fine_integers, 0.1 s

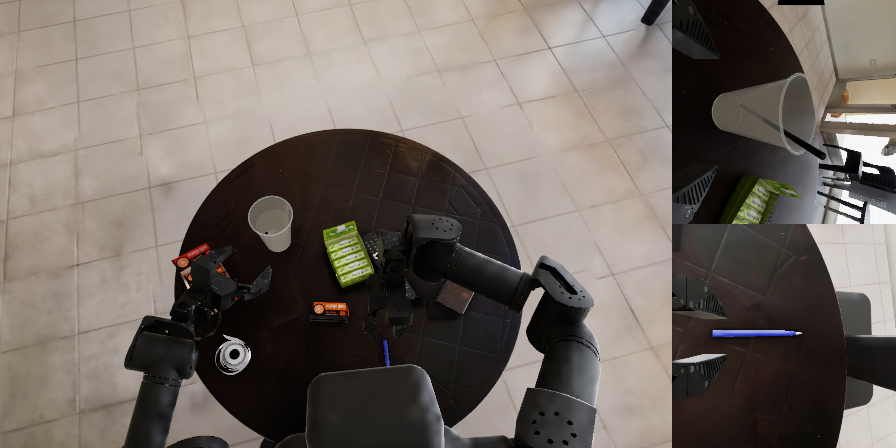R 293 -89 72, -42 1 -91, 2 100 0, 41. L 516 210 84, 72 -51 -47, -57 -82 0, 108. Camera 32 24 1210, 44 -2 -90, -9 -100 -2
29303,-8901,7192,-225,-27119,-77,4062,51585,20970,8449,23411,-7338,14073,10780

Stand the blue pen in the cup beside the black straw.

28731,-9357,5051,-201,-27078,-90,3104,51592,20968,8433,23401,-7350,14062,10773
